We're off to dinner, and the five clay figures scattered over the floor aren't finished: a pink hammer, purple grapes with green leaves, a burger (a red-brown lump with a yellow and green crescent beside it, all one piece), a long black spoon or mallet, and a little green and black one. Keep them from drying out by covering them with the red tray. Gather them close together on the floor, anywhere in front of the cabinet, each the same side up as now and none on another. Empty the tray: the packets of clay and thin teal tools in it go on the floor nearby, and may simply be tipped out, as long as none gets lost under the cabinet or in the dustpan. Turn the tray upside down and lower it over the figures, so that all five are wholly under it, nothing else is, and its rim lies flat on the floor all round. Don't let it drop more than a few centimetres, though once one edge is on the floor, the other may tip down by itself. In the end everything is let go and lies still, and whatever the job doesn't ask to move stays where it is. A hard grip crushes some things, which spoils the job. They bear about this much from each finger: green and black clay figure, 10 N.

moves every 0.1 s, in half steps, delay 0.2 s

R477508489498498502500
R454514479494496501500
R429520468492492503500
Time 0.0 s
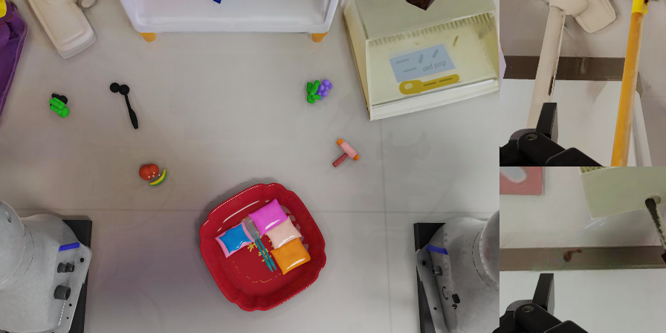C578 R610624341498589545400497500089e596575192 L389617343500586550400501498089e405577192

R410522460490492503500
R402522455489492505500
R424516461494494503500
R426518462494494503500
R424520459493494505500
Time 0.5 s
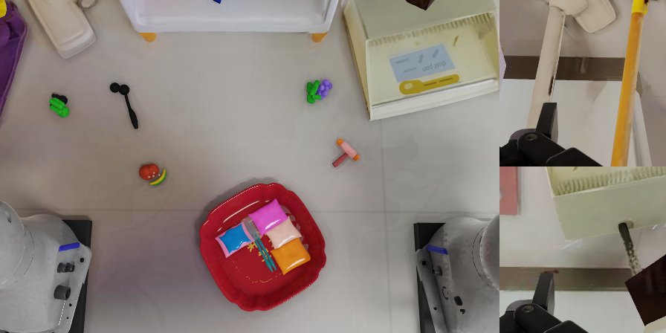C578 R598628336495592539400497495089e599577191 L389617343500586550400501498089e405577192

R412522456491494505500
R428518462493496505500
R426518462492496503500
R422520461492494503500
R412524458492494503500
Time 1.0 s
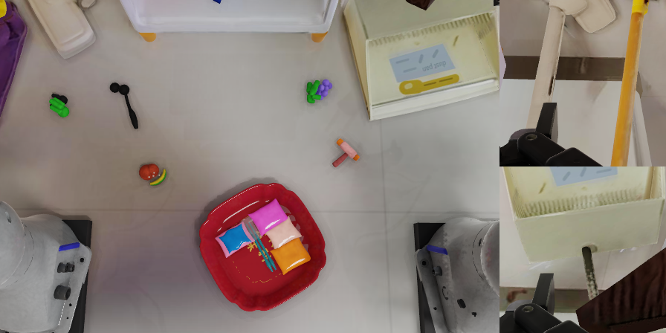C578 R585632330493594534401496490089e602579189 L389617343500586550400501498089e405577192

R427520466494494503500
R425522468494494503500
R423522467492494503500
R411526464492492501500
R427522472492494501500
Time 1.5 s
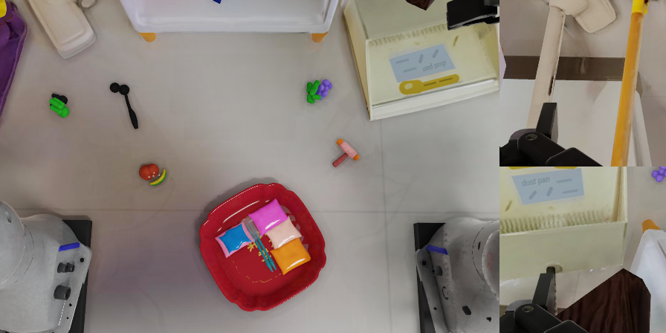C578 R572636325490595529401494485089e607580189 L389617343500586550400501498089e405577192

R424524474492494501500
R418526477492494501500
R408530478492492501500
R421524485494494501500
R417524489494492499500
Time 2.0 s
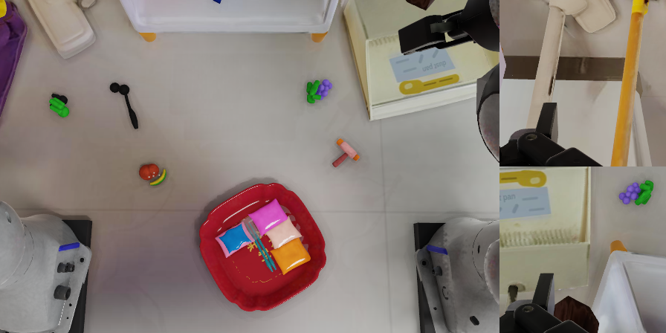C578 R558641319489596524402494480089e610578191 L389617343500586550400501498089e405577192

R411522490494492499500e483452544
R399524489494490499500e476446552
R414520493496492502500
R410522494496492502500
R406524494496492502500
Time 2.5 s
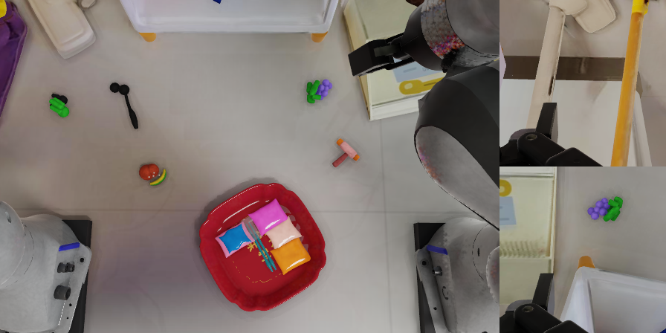C578 R545646315490597521404495473089e610572197 L389617343500586550400501498089e405577192

R394526492496490500500
R410522494496492500500
R406524494496490500500
R402526495496490502500
R392530494498488502500
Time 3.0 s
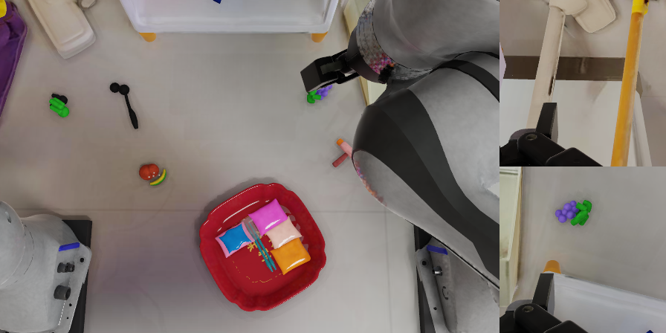C578 R532651313490598520406497467089e606565205 L389617343500586550400501498089e405577192

R408524496498492502500
R406528496498492502500
R402528497498490500500
R398530499498488500500
R393532502500488498463
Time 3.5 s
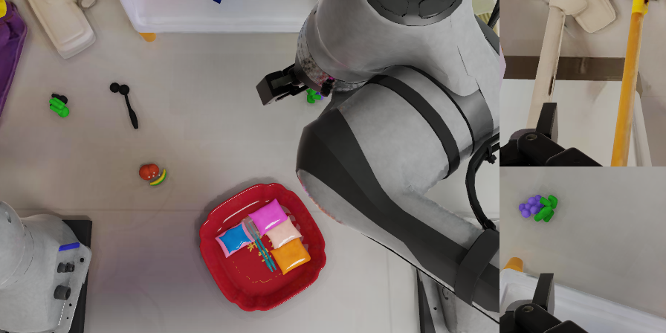C578 R518656312490598519408498460089e600558214 L389617343500586550400501498089e405577192

R392534510500488498463
R406530514500490498467
R404530514500490498476
R402530515502488498485
R394532513502488498494
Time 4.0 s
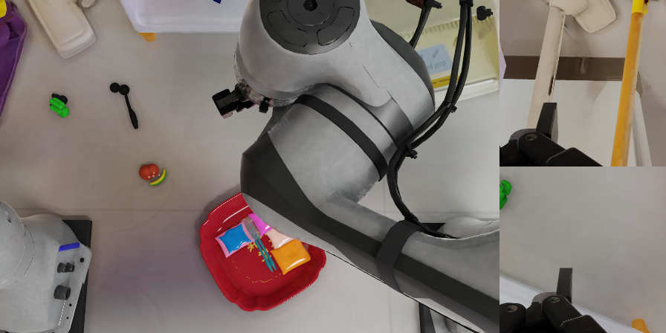C578 R502661310490598519412500452063e591553226 L389617343500586550400501498089e405577192

R410526510502490500500
R408528510500490502500
R404528514500490504500
R396530513502488504500
R410524510498492504500
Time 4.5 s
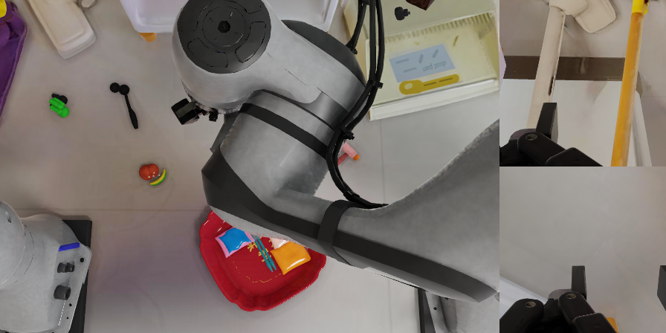C578 R488667311491597521417504445052e582551241 L389617343500586550400501498089e405577192

R404526510495492506500
R400528511495490508500
R392532510497490508500
R409528506493494505500
R409532506494494503500
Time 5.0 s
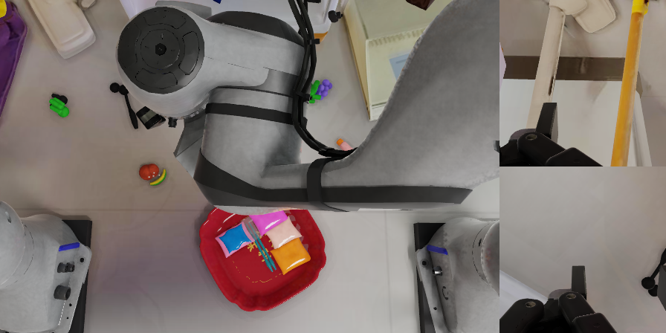C578 R473672313489596524422507438052e577552263 L389617343500586550400501498089e405577192

R408534510496492502500
R402534513500490500500
R420530511500494500500
R416532515502494500500
R413532521502494502500
